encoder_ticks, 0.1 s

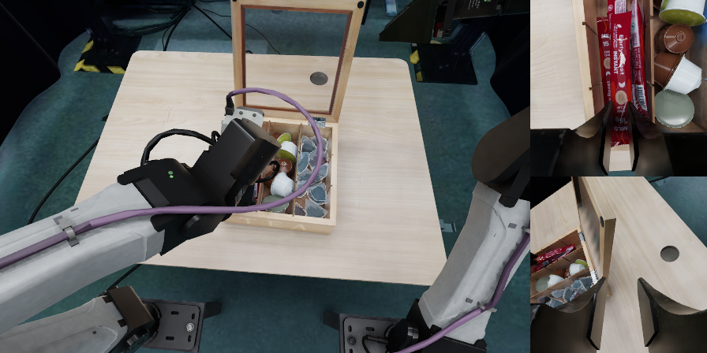R joints -11 136 145 -79 -69 -50, 499 -181 238, 31 89 -34, 86 -41 -31, 35. L joints -42 75 45 -27 -23 -27, 255 72 91, 64 -4 -77, -12 -99 -5, 16. Camera 60 -3 560, 41 6 -91, 7 -100 -3
1921,3600,3698,1154,1266,1481,35,1574,2898,2560,1739,1784,1738,16

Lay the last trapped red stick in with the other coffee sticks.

1933,3618,3717,1136,1226,1506,36,1580,2921,2517,1855,1761,1719,0
